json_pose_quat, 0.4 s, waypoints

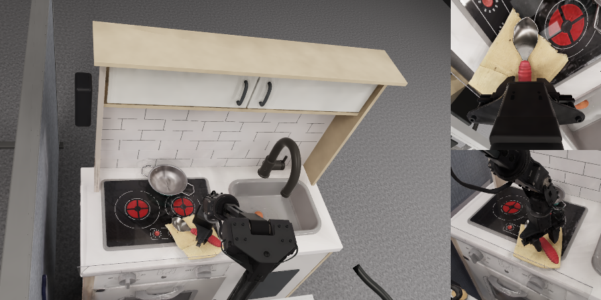R 246 -33 33, 10 -7 -99, 85 -51 12, 34. Camera -206 243 885, 61 -32 -73, -19 -95 26
{"arm": {"position": [0.246, -0.033, 0.033], "rotation": [0.054, 0.869, 0.492, 0.028], "gripper": 0.034}}

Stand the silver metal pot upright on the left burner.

{"arm": {"position": [0.249, -0.031, 0.069], "rotation": [0.057, 0.869, 0.491, 0.028], "gripper": 0.035}}
